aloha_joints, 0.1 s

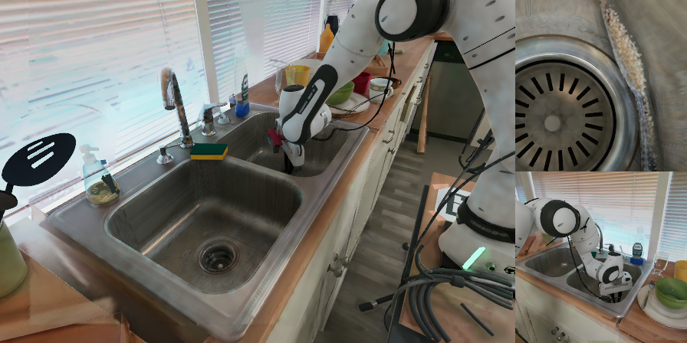R joints -13 40 -2 -114 -4 159 -12, 587 -162 -180, 5 -5 -100, 72 -69 7, 19. Camera 199 654 445, 45 -68 -58, -85 -53 -3
[-0.228, 0.707, -0.043, -1.984, -0.071, 2.782, -0.216, 0.28]

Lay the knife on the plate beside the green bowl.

[-0.228, 0.676, -0.043, -1.995, -0.071, 2.761, -0.217, 0.00]
